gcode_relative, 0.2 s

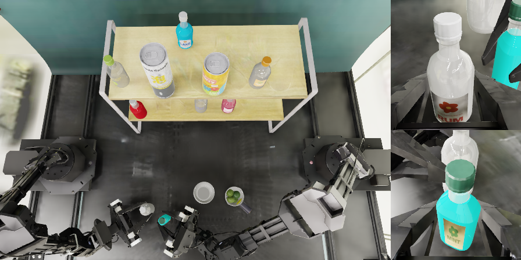R -182 116 49, 42 84 -35, 90 -44 1, 32. L -152 173 48, 53 -84 -14, -84 -54 1, 36. Camera -117 -4 894, 27 2 -96, 0 -100 -2

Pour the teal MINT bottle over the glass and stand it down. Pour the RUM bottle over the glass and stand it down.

T1 G91 G1 X-0.2 Y0.3 Z0.2 A0.0 B0.0 C0.0 S0.0
T2 G91 G1 X0.3 Y-0.1 Z-0.3 A0.0 B0.0 C0.0 S0.4
